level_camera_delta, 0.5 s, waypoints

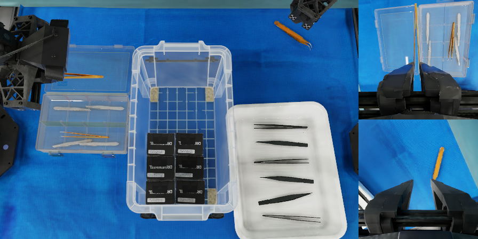R 245 628 428, -17 98 6, 52 4 85, 27. L -232 588 270, 31 94 14, -5 16 -99, 7. Camera 766, -1 95 30, 100 1 0

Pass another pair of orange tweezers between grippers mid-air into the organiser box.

R533562522505514500500 L485573494463500501493
